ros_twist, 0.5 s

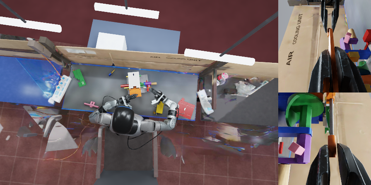R 272 -129 120, 50 87 2, -2 -1 100, 10. L 206 -32 124, 50 -87 -1, 0 0 -100, 4. Camera 55 -72 1270, 15 2 -99, 15 -99 0

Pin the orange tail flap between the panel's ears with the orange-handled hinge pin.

right_twist: {linear: {x: -0.007, y: 0.027, z: 0.000}, angular: {x: 0.00, y: 0.01, z: 0.00}}
right_gripper: {position: 0.000}
left_twist: {linear: {x: 0.000, y: 0.000, z: 0.000}, angular: {x: 0.00, y: 0.00, z: 0.00}}
left_gripper: {position: 0.000}
